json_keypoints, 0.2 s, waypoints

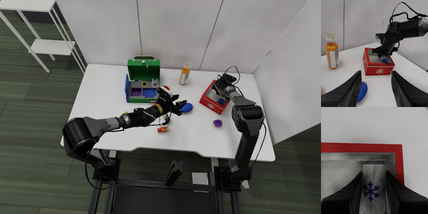R 466 -323 74, 29 -40 -87, -54 -82 19, 33. L 296 -33 252, 63 -72 -28, -68 -69 25, 45. Camera -136 40 961, 48 2 -88, 8 -100 2
{"right": {"points": [430.7, -275.0, 178.5, 480.0, -301.0, 68.9, 451.0, -344.7, 79.3]}, "left": {"points": [220.4, 53.5, 286.2, 274.1, -55.6, 260.2, 318.2, -10.7, 244.2]}}

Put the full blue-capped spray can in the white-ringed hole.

{"right": {"points": [429.5, -273.6, 226.0, 471.3, -312.3, 119.9, 460.3, -328.7, 123.4]}, "left": {"points": [226.0, 42.9, 283.5, 277.8, -67.2, 257.7, 323.1, -22.5, 241.7]}}
